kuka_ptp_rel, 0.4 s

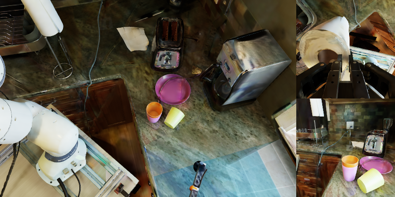R joints 13 -19 26 -93 8 78 25, 305 320 580, 1 2 -100, 24 -97 -2, 14. Camera 27 -413 1009, 36 29 -89, 63 -77 1

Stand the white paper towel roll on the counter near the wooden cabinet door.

PTP_REL {A1 -1.51, A2 -0.70, A3 -3.66, A4 -3.25, A5 -0.65, A6 2.43, A7 -5.55}
GRIP(0.3)
